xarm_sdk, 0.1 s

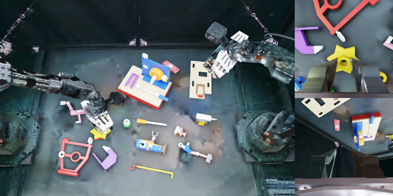R 192 -235 232, 40 48 -78, -78 63 -2, 32. L 32 145 28, -22 -3 -97, 76 62 -19, 26. Camera -313 -21 961, 45 -1 -89, -1 -100 1
right.set_servo_cartesian([192.1, -235.4, 232.2, -178.9, 38.6, -128.2])
right.set_gripper_position(494)
left.set_servo_cartesian([32.1, 145.5, 28.0, -168.8, -6.7, 127.9])
left.set_gripper_position(397)

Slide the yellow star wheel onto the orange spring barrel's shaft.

right.set_servo_cartesian([191.8, -235.5, 232.1, -178.9, 38.6, -128.1])
right.set_gripper_position(472)
left.set_servo_cartesian([32.3, 145.1, 30.9, -168.7, -6.6, 127.9])
left.set_gripper_position(0)
